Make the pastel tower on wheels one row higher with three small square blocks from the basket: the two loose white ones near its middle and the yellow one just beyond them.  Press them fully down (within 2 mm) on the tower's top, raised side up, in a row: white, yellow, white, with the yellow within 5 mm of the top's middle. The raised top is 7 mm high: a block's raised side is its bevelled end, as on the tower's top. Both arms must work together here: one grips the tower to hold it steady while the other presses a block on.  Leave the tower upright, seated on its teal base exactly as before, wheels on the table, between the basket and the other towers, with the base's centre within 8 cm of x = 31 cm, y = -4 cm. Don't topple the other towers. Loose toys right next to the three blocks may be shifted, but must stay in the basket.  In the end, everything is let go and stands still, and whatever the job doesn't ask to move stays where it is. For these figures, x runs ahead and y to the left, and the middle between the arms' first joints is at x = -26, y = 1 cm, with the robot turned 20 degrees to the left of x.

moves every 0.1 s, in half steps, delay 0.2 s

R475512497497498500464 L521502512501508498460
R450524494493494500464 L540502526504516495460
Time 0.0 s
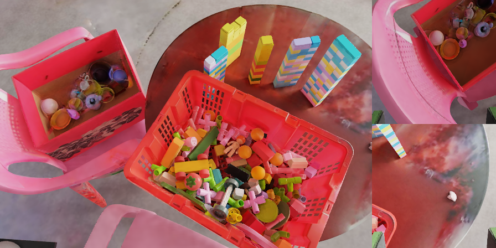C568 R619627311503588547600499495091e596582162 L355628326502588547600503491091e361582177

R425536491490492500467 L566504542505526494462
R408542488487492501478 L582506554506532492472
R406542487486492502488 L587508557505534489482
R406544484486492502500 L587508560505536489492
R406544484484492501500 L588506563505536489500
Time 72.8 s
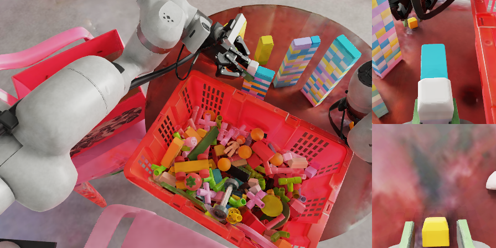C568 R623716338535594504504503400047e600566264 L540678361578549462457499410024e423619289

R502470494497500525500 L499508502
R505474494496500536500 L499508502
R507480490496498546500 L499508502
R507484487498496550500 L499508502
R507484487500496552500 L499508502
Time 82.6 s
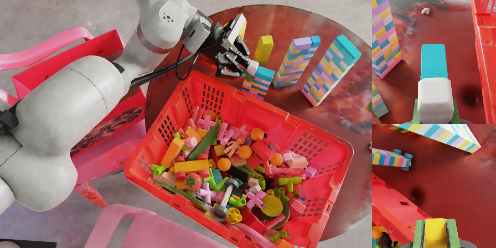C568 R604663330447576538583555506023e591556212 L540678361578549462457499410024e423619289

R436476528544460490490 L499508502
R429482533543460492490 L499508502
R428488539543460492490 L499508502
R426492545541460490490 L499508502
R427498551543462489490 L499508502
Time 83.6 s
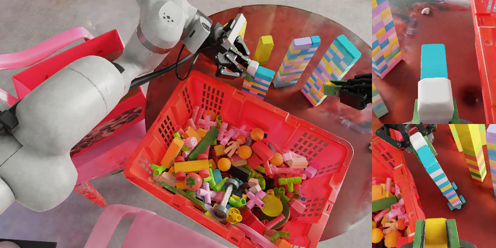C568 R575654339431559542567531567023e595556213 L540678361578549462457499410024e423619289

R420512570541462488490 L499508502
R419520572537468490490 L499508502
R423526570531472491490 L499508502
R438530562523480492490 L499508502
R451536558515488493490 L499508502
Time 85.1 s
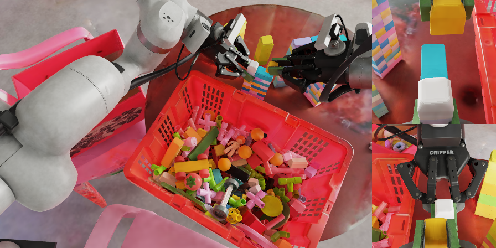C568 R546658356421550535541502591023e597556237 L540678361578549462457499410024e423619289

R495528528505504494490 L499508502
R497524525503504492490 L499508502
R499522522503504492490 L499508502
R500520520503504492490 L499508502
R500520520502504494490 L499508502
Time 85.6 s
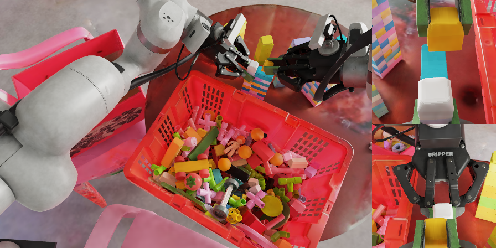C568 R544660357421550535541502591023e597557240 L540678361578549462457499410024e423619289

R502520518502504494490 L499508502
R502520518502504494490 L499508502
R502520518502504494490 L499508502
R502520518502504494490 L499508502
R502520518502504494490 L499508502
R500516517 L499508502
R499512512 L499508502
R500506507 L499508502
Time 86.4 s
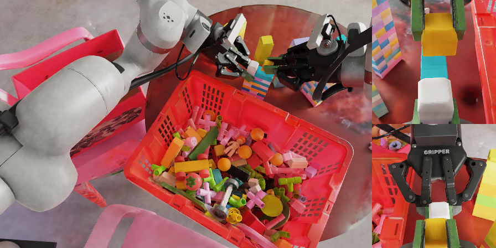C568 R545661358422551536542501591023e597557241 L540678361578549462457499410024e423619289

R501502506 L499508502
R502500504 L499508502
L499508502
L499508502
L499508502
L499508502
L499508502
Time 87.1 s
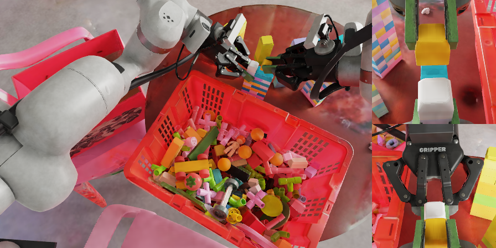C568 R544662359422552536543501590023e597557242 L540678361578549462457499410024e423619289

L499508502
L499508502
R496506499 L499508502
R491512499 L499508502
R491512499 L499508502
R493514500 L499508502
R494512501 L499508502
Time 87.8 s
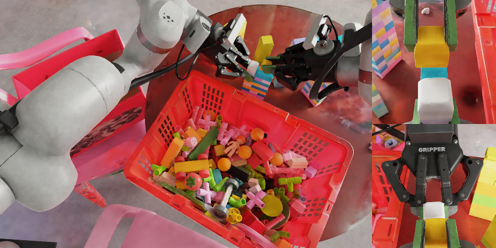C568 R544663360423552537543500590023e596557243 L540678361578549462457499410024e423619289

R495510504 L499508502
R492508504 L499508502
R494504505 L499508502
R495502504 L499508502
L499508502
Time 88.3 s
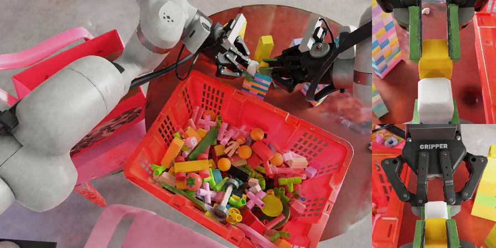C568 R543665360423552537543500590023e596558244 L540678361578549462457499410024e423619289

L499508502
L499508502
L499508502
L499508502
L499508502
R499504502 L499508502
R500506500 L499508502
R500510500 L499508502
R500512500 L499508502
R500510500 L499508502
R500506500 L499508502
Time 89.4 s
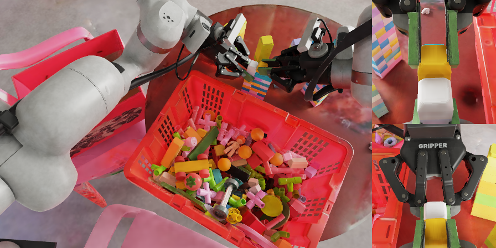C568 R542666360423552537543500590023e596558245 L540678361578549462457499410024e423619289

L499508502
L499508502
L499508502
L499508502
L499508502
L499508502
L499508502
L499508502
L499508502
L499508502
L499508502
L499508502
L499508502
R501512498498498499490 L499508502
R504520495 L499508502
R505532494498498496490 L499508502
R507542490496498495490 L500508500
R508552489495498494490 L500508500
R511558485493498493490 L500508500
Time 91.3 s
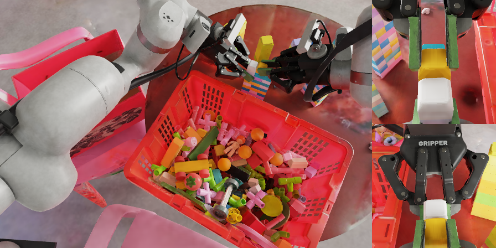C568 R542667360423552537543500590023e596558246 L540678361578549462457499410024e423619289

R512560484493498490490 L500508500
R512568479491498489490 L500508500
R512568479491498489490 L500508500
R512568479491498489490 L500508500
R511550485494498491490 L500508500
R507532490496498495490 L500508500
R505518494500498497490 L500508500
R501502498500500500490 L500508500
L500508500
L500508500
L500508500
L500508500
L500508500
L500508500
L500508500
L500508500
R501502498500500500515 L500508500
R501502498500500500515 L500508500
R501502498500500500515 L500508500
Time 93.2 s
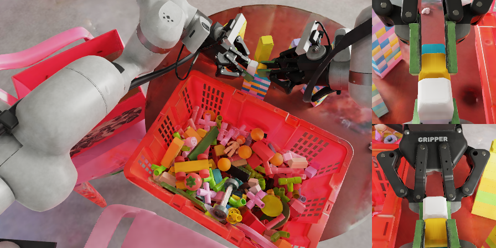C568 R542668360423552536542500591023e596559247 L540678362578549462457499410024e423619289

R501500498500500500506 L500508500
R502494501 L500508500
R502490501 L500508500
R502488501 L500508500
R503488500 L500508500
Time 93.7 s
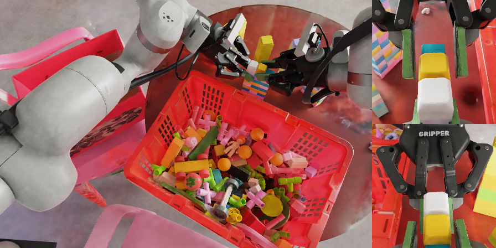C568 R542670360423552536542500591038e596559248 L540678362578549462457499410024e423619289

R503488500 L500508500
R503490500 L500508500
R503490500 L500508500
R510480497 L500508500
R517472493 L500508500
R524462490 L500508500
R530452485 L500508500
R534436477492496494500 L500508500
R533426467481492489500 L500508500
R532414462471490482500 L500508500
R528408461463488476500 L500508500
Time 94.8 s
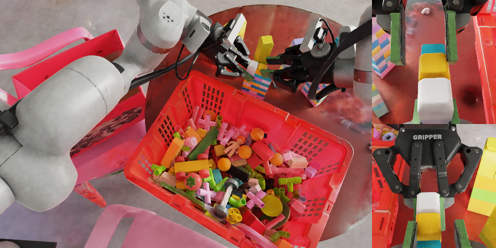C568 R545666361423554535542500591038e597558246 L540678362578549462457499410024e423619289

R524412456459490471500 L500508500
R522420449456490468500 L500508500
R515442434455496463500 L500508500
R508460420455502460500 L500508500
R499486406462508460500 L500508500
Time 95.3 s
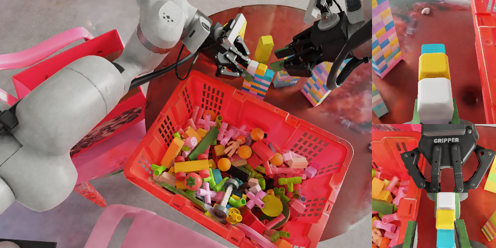C568 R548653356432571515534513593038e597556237 L540678362578549462457499410024e423619289

R489502396468512462500 L500508500
R490510397474514464500 L500508500
R491520390477516464500 L500508500
R493524387480518463500 L500508500
R494528385480520463500 L500508500
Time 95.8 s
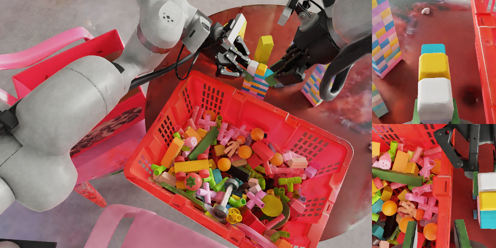C568 R543652343448586501540523588038e594555231 L540678362578549462457499410024e423619289

R505520410487516471500 L500508500
R509520413488518469500 L500508500
R510524411489520467500 L500508500
R505530400487520463500 L500508500
R510522418489516470500 L500508500
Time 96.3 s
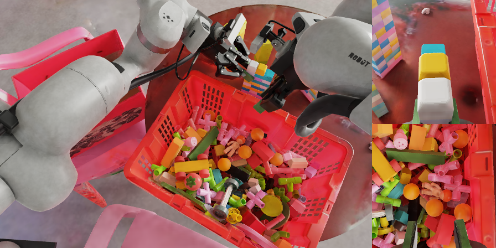C568 R537657328462592495550525583038e592555223 L540678362578549462457499410024e423619289

R513524416491518469500 L500508500
R517528414488522465500 L500508500
R518532407488524462500 L500508500
R521538399488526459500 L500508500
R525542397488530459500 L500508500
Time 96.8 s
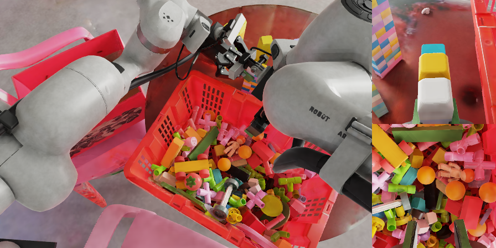C568 R532663315476596490560523577038e590556218 L540678361578549462457499410024e423619289

R530540406489530460500 L500508500
R538542409492532460500 L500508500
R544542418494530461500 L500508500
R546540425495530462500 L500508500
R548528443498524469500 L500508500
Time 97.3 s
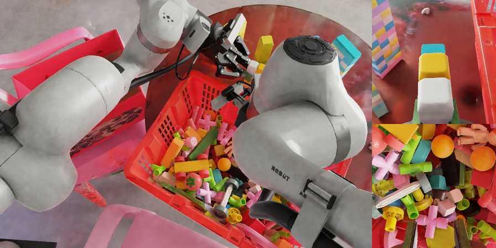C568 R530671299491598484573517566038e588556214 L540678361578549462457499410024e423619289

R548522453498522472500 L500508500
R549518459499520474500 L500508500
R550516462499520474500 L500508500
R549516466500518476500 L500508500
R548512471500516476500 L500508500
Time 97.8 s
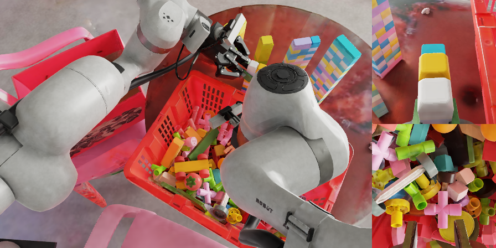C568 R530677290500598480581511558038e586557213 L540678361578549462457499410024e423619289

R547510475501516478500 L500508500
R546510477501516478500 L500508500
R546510477501514478500 L500508500
R545510478501514478500 L500508500
R544506483501512481500 L500508500
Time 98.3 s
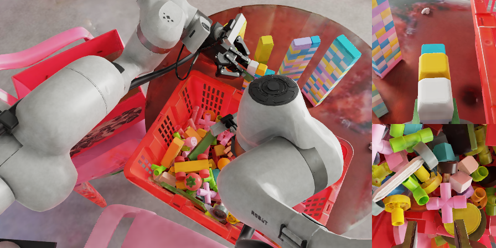C568 R531680286504598479585508553038e586557212 L540678361578549462457499410024e423619289

R543504489502510484500 L499508502
R543502492502508484500 L499508502
R542500493502508484500 L499508502
R542500493503508485500 L499508502
R542500493503508485500 L500508500
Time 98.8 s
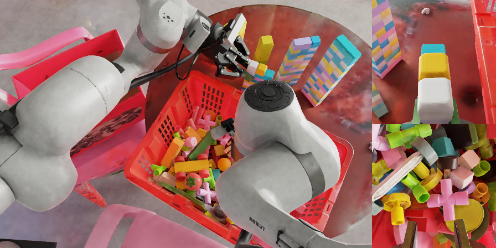C568 R532681285506597478586506551038e586557212 L540678361578549462457499410024e423619289

R542500493502508487500 L499508502
R541500495502508487500 L499508502
R541498495502508487500 L499508502
R541498495502508487500 L499508502
R541498495502508487500 L499508502
R541498495502508487500 L499508502
R541498495502508487500 L499508502
R538498495502506487500 L499508502
R530496499503504490500 L499508502
R519496501502502494500 L499508502
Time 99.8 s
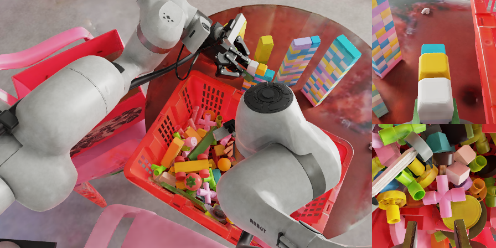C568 R534682284509597478587503549038e586557212 L540678361578549462457499410024e423619289

R510498503 L499508502
R509498501 L499508502
R506500502 L499508502
R506500502 L499508502
R506498502 L499508502
R506498502 L499508502
R506498502 L499508502
R506498502 L499508502
R506500502 L499508502
R504500501 L499508502
L499508502
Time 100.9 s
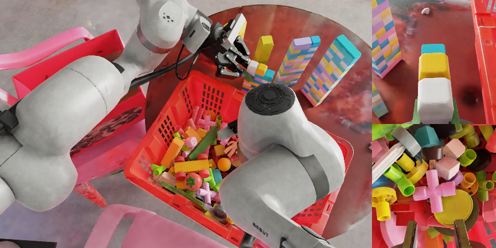C568 R537681284511597479588501548038e585557210 L540678361578549462457499410024e423619289

L499508502
L499508502
R501510496495496494500 L499508502
R503518492489492487500 L499508502
R502532487480486480500 L499508502
R493542485472482477500 L499508502
R484550484465480477500 L499508502
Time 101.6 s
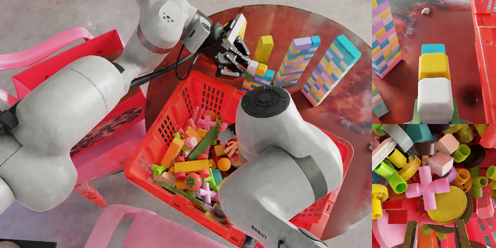C568 R539682283517596478586496551038e585557212 L540678361578549462457499410024e423619289

R479554485461480479500 L499508502
R476554485463486483500 L499508502
R475552487467490488500 L499508502
R474538489475496494500 L499508502
R478532489483498500500 L499508502
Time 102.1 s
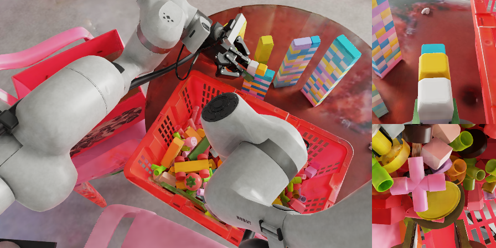C568 R542689280537587468577489562038e584557233 L540678361578549462457499410024e423619289

R484526488489500502500 L499508502
R489518492493500500500 L499508502
R491518491 L499508502
R493520490 L499508502
R493520490 L499508502
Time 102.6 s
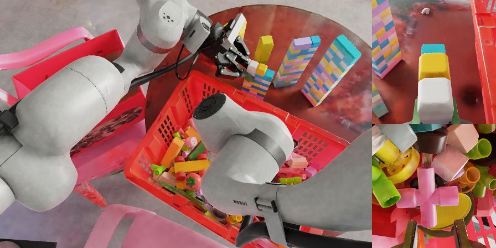C568 R541694278540584463576492564038e585559246 L540678361578549462457499410024e423619289

R494524488 L499508502
R495528487 L499508502
R495528487 L499508502
R493526490 L499508502
R491522491 L499508502
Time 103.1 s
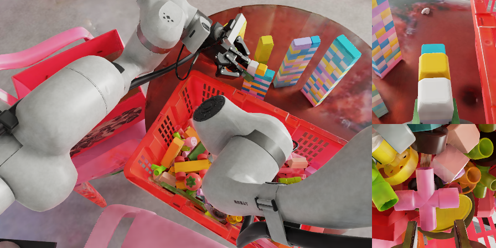C568 R542695278541583462576492564038e585560247 L540678361578549462457499410024e423619289

R489520495 L499508502
R489518495 L499508502
R489518495 L499508502
R489518495 L499508502
R489518495 L499508502
R488518496 L499508502
R489516495 L499508502
R491512496 L499508502
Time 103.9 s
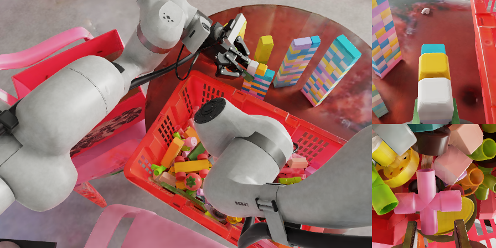C568 R542696277541583462576492564038e585560248 L540678361578549462457499410024e423619289

R494508498 L499508502
R496506499 L499508502
R496504499 L499508502
R496504499 L499508502
R496504499 L499508502
R496504499 L499508502
R496504499 L499508502
R496504499 L499508502
R496504499 L499508502
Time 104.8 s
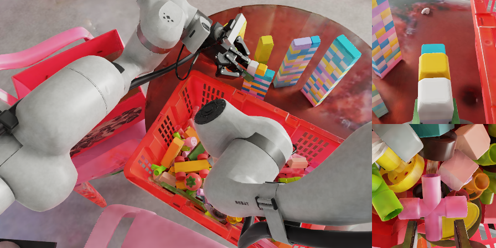C568 R542698277540583461576493564038e586560249 L540678361578549462457499410024e423619289

L499508502
L499508502
L499508502
L499508502
R497500500500500500463 L499508502
R498498499500500500463 L499508502
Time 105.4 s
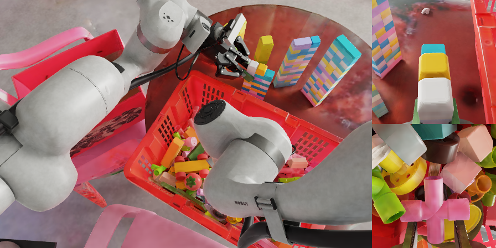C568 R541698276540583461576494564038e585561250 L540678361578549462457499410024e423619289

R500498500499500502467 L499508502
R499498502499500502478 L499508502
R499498502499500502486 L499508502
R500498500499500502488 L499508502
R500498500499500502488 L499508502
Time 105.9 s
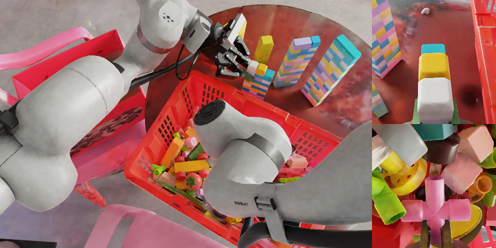C568 R541698276540583461576494564013e585561250 L540678361578549462457499410024e423619289

R500498500499500502488 L499508502
L499508502
L499508502
L499508502
L499508502
R498484499 L499508502
R498472499 L499508502
R497458508504500505490 L499508502
R495448514509500509490 L499508502
R495452531518500516490 L499508502
R494462543526500521490 L499508502
R495476555535500527490 L499508502
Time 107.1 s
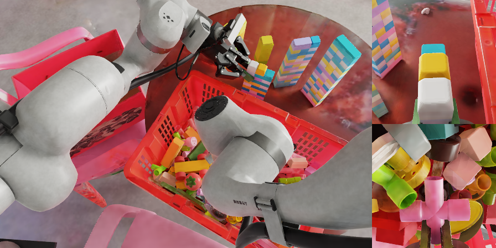C568 R539695278536585462577496564013e585559245 L540678361578549462457499410024e423619289

R498486560539500531490 L499508502
R502492563541502532490 L499508502
R503494564541502532490 L499508502
R504500557538502530490 L499508502
R503506551536500528490 L499508502
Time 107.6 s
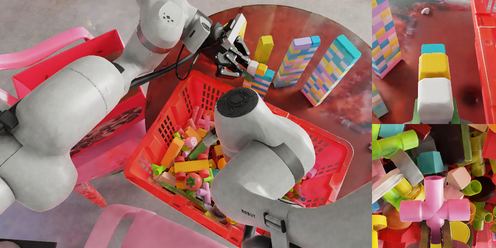C568 R534692289517596480578499562013e585557230 L540678361578549462457499410024e423619289

R503520537528500520490 L499508502
R505532523521500515490 L499508502
R507540510511500508490 L499508502
R504546501505500506490 L499508502
R502538497 L499508502
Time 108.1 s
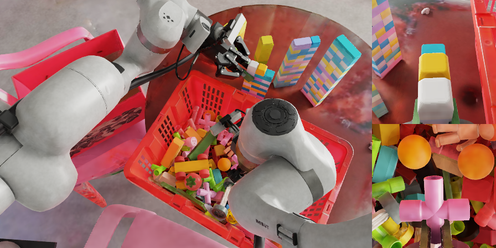C568 R533695299502600499579499561013e585556224 L540678361578549462457499410024e423619289

R500536497 L499508502
R501534498 L499508502
R503534500 L499508502
R504528501 L499508502
R503526500 L499508502
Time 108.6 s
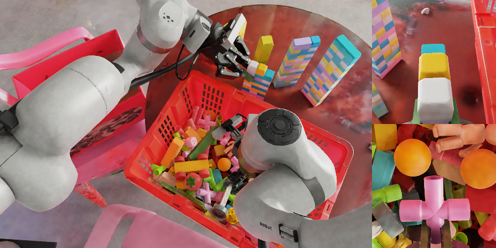C568 R533700298499600500579500562013e585556229 L540678361578549462457499410024e423619289

R503524500 L499508502
R503526500 L499508502
R503526500 L499508502
R501524498 L499508502
R502518497 L499508502
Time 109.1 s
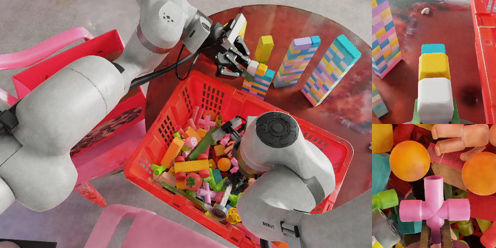C568 R533704299499600500579500562013e585557234 L540678361578549462457499410024e423619289

R502512497 L499508502
R501508498 L499508502
R503506500 L499508502
R503506500 L499508502
R503506500 L499508502
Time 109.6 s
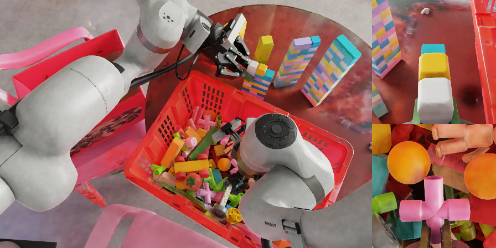C568 R533706298499600500579501562013e586557237 L540678361578549462457499410024e423619289

R503506500 L499508502
R503506500 L499508502
R503506500 L499508502
R503504500 L499508502
R501504498 L499508502
L499508502
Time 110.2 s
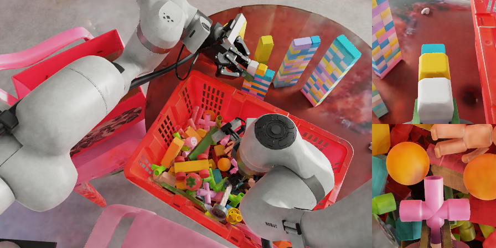C568 R533706299500600500579500561013e586557237 L540678361578549462457499410024e423619289

L499508502
L499508502
L499508502
R503500500501500498523 L499508502
R503500500501500498523 L499508502
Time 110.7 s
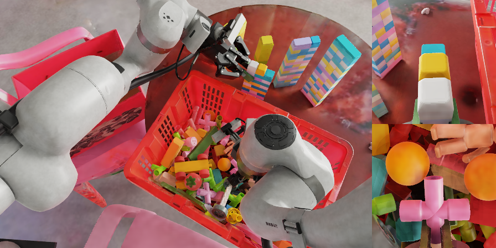C568 R533706298499600500579500561013e586557238 L540678361578549462457499410024e423619289

R503500500500500500523 L499508502
R501500498500500500512 L499508502
R501500496 L499508502
R499500494 L499508502
R499500494 L499508502
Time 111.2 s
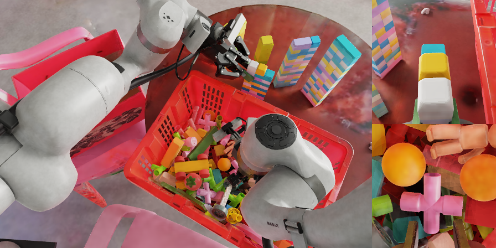C568 R534706299500600501579500561036e586557238 L540678361578549462457499410024e423619289

R499500494 L499508502
R499500494 L499508502
R499500494 L499508502
R499500494 L499508502
R499500494 L499508502
R497476493 L499508502
R497452493 L499508502
R501436486500504490500 L499508502
R506424485505510479500 L499508502
R509438477509518470500 L499508502
R511456468511526464500 L499508502
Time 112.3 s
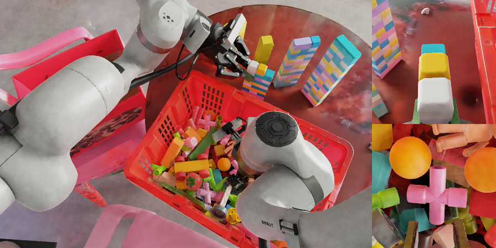C568 R533703297501600499580500560036e585557233 L540678361578549462457499410024e423619289

R515474466512528459500 L499508502
R516484474511528461500 L499508502
R515490486509526467500 L499508502
R512490501505520479500 L499508502
R506492502502518484500 L499508502
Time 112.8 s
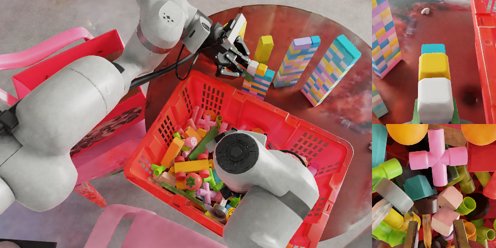C568 R534699289522597503585479549036e582557223 L540678361578549462457499410024e423619289

R506494499502518484500 L499508502
R504496495501518481500 L499508502
R501498491501518481500 L499508502
R499498492500516483500 L499508502
R495496496498512489500 L499508502
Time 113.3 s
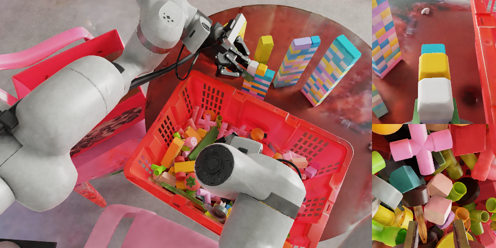C568 R537698287534594504585467540036e581557226 L540678361578549462457499410024e423619289

R494498498496510495500 L499508502
R493498500496508499500 L499508502
R493498500497506500500 L499508502
R493498500 L499508502
R493498500 L499508502
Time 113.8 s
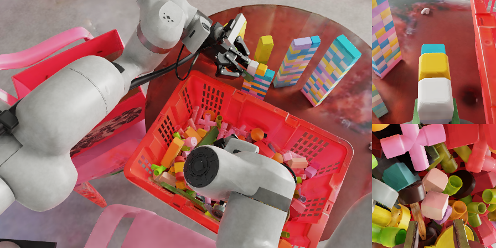C568 R537698286540592503585462536036e582557232 L540678361578549462457499410024e423619289

R493498500 L499508502
R493498500 L499508502
R493498500 L499508502
R493498500 L499508502
R493498500 L499508502
R494498501 L499508502
R494500501 L499508502
L499508502
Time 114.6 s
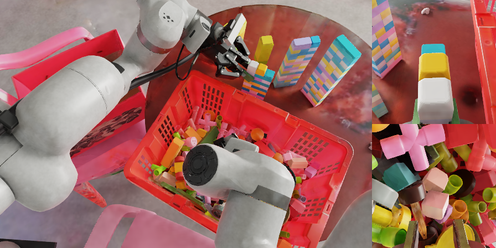C568 R537698286540592502586462534036e582557233 L540678361578549462457499410024e423619289

L499508502
L499508502
L499508502
L499508502
L499508502
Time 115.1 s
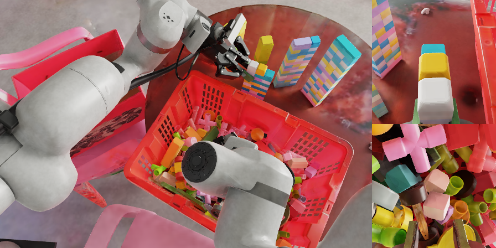C568 R536698286540592501586462534036e583557234 L540678361578549462457499410024e423619289

R504508498501500498500 L499508502
R507514497501500496500 L499508502
R510520497 L499508502
R508518496 L499508502
R506520495498502499500 L499508502
R506520492500502497500 L499508502
R507524490498502496500 L499508502
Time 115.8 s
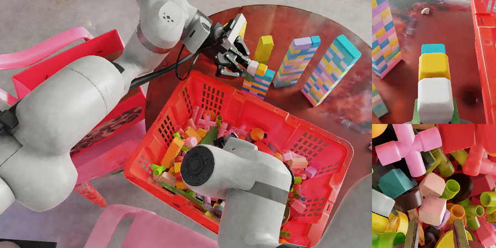C568 R537699287542591503585459534036e584558238 L540678361578549462457499410024e423619289

R507524487498502496500 L499508502
R505522486 L499508502
R502518484 L499508502
R498512486 L499508502
R495508487 L499508502
